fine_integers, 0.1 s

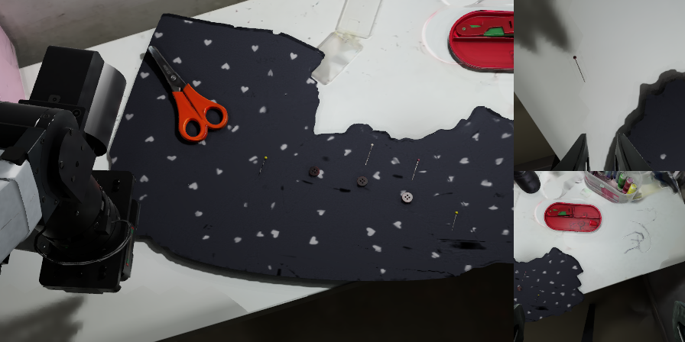R 279 -271 312, 47 1 -88, 3 -100 0, 98. L 176 202 65, -1 1 -100, 100 -4 -2, 20. Camera -1 3 708, 38 10 -92, 3 -100 -9
27913,-27065,31152,-30401,-456,-7658,9800,17575,20210,6450,-22534,-21677,102,1990

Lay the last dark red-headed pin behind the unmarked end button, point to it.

27902,-27052,31152,-30397,-460,-7653,9820,16688,21760,5668,-21201,-23131,140,2136
